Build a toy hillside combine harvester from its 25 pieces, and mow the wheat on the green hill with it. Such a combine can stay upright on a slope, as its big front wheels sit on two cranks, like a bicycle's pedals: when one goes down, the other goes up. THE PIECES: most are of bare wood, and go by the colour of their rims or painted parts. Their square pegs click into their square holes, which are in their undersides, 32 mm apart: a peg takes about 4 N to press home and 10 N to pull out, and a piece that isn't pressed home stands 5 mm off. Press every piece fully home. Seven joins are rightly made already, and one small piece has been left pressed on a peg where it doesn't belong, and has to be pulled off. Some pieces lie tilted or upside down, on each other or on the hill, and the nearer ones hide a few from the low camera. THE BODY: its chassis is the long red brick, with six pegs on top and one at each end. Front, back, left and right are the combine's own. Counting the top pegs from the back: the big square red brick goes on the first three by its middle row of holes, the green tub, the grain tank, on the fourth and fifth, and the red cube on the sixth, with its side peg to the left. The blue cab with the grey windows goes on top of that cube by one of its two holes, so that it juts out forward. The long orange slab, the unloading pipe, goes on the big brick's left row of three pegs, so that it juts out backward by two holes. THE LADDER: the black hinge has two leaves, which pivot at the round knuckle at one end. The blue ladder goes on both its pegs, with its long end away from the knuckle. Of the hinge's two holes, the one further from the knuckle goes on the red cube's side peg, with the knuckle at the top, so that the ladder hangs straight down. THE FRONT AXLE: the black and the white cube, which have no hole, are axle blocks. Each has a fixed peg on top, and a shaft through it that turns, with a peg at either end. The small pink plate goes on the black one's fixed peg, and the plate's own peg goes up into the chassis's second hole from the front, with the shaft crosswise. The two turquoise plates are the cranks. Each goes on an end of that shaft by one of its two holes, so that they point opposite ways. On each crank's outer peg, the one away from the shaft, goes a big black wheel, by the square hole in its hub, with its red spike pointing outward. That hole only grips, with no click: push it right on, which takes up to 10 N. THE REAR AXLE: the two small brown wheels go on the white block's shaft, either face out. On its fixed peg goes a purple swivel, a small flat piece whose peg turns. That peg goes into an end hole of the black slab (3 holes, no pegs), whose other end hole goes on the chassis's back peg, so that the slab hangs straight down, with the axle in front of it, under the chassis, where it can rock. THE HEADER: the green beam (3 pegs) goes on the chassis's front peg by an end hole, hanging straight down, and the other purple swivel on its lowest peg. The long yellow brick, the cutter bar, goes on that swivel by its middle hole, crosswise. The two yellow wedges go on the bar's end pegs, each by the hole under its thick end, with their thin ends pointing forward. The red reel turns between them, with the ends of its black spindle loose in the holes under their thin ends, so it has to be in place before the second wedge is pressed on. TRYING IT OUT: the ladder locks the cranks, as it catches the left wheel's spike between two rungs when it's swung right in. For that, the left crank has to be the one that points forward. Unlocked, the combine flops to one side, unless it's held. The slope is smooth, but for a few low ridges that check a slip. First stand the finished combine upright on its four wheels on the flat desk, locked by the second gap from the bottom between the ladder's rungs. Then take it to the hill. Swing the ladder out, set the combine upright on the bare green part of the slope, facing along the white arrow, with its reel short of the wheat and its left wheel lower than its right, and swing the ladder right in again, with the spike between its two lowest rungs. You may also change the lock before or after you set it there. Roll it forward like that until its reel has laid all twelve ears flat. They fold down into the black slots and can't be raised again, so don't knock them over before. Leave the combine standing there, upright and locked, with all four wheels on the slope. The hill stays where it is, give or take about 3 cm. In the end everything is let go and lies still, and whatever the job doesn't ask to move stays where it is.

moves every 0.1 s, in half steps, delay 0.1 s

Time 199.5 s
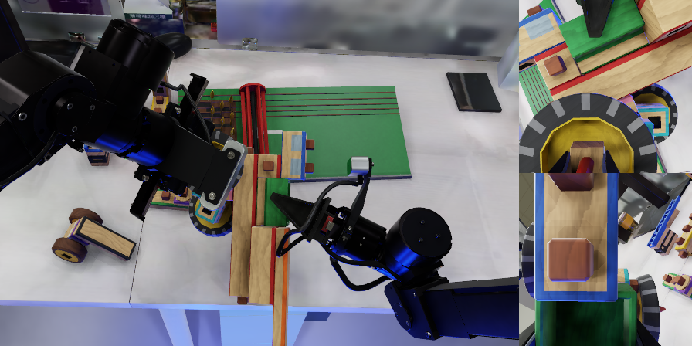C556 R516631331411491544517584552052 L493619335553579530459555427019

R476424467533482512490 L497530510499498508490
R478428467533482510490 L497528508499498508490
R478430463531480510490 L496526506498498506490
R478432463531480510490 L496526506498498506490
